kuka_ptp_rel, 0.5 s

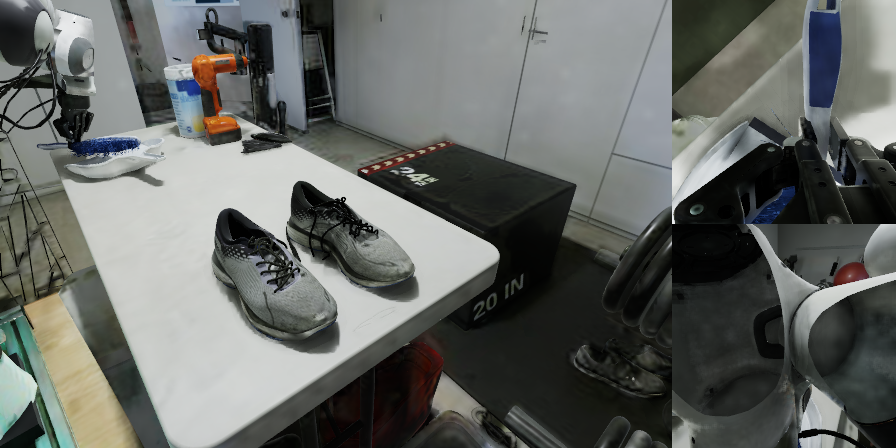R joints 42 49 24 -71 1 119 107, 335 687 51, -26 20 -94, 75 66 -7, 16. Camera 145 -606 436, 57 63 -53, 73 -68 -3

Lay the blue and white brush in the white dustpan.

PTP_REL {A1 0.32, A2 0.86, A3 -0.48, A4 -0.58, A5 -0.05, A6 1.59, A7 0.03}
GRIP(0.4)
